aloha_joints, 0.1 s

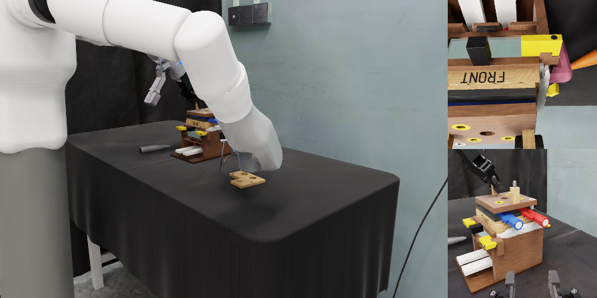R joints 65 55 -116 -74 84 -49 34, 475 -171 128, 50 87 -2, 87 -50 2, 35. L joints -90 29 101 -93 45 -11 -68, 548 94 172, 59 3 -81, -6 100 -1, 12. Camera -209 -975 360, 61 75 -26, 77 -63 -1
[-1.569, 0.505, 1.755, -1.617, 0.790, -0.187, -1.194, 0.17, 1.140, 0.968, -2.029, -1.289, 1.463, -0.863, 0.586, 0.50]

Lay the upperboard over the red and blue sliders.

[-1.598, 0.496, 1.808, -1.616, 0.773, -0.163, -1.169, 0.00, 1.140, 0.968, -2.029, -1.289, 1.463, -0.863, 0.586, 0.50]
